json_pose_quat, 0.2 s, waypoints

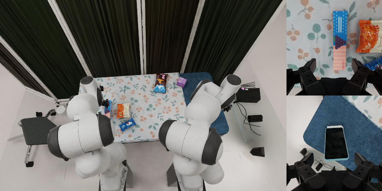R 342 -453 226, 9 -13 -99, 79 61 -1, 85. L 391 340 154, 0 0 -100, 4 -100 0, 74. Camera -175 24 1226, 52 1 -85, -2 -100 -2
{"right": {"position": [0.342, -0.453, 0.226], "rotation": [0.068, 0.440, 0.895, -0.037], "gripper": 0.085}, "left": {"position": [0.391, 0.340, 0.154], "rotation": [0.001, -1.000, -0.021, 0.001], "gripper": 0.074}}

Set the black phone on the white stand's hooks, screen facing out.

{"right": {"position": [0.338, -0.446, 0.231], "rotation": [0.070, 0.426, 0.901, -0.034]}, "left": {"position": [0.390, 0.341, 0.154], "rotation": [0.002, -1.000, -0.023, 0.001]}}
